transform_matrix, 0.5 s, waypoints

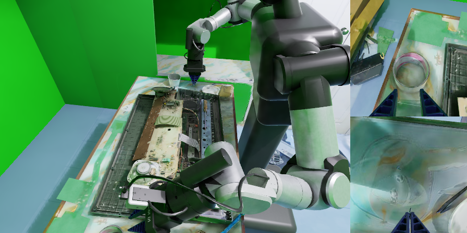R 299 -297 44, 1 0 -100, -99 -12 -1, 4. L 390 543 168, 76 21 -62, 26 -97 0, 27. Camera 253 709 702, 11 -73 -68, -99 -16 0
right matrix: 0.118 -0.993 0.008 0.299 -0.993 -0.118 -0.004 -0.297 0.004 -0.007 -1.000 0.044; gripper: 0.004
left matrix: 0.595 0.260 0.760 0.390 0.160 -0.966 0.205 0.543 0.788 -0.001 -0.616 0.168; gripper: 0.027

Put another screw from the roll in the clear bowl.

right matrix: 0.348 -0.937 0.005 0.206 -0.937 -0.348 0.000 -0.283 0.002 -0.005 -1.000 0.024; gripper: 0.000
left matrix: 0.595 0.259 0.761 0.390 0.158 -0.966 0.205 0.543 0.788 -0.002 -0.616 0.168; gripper: 0.028
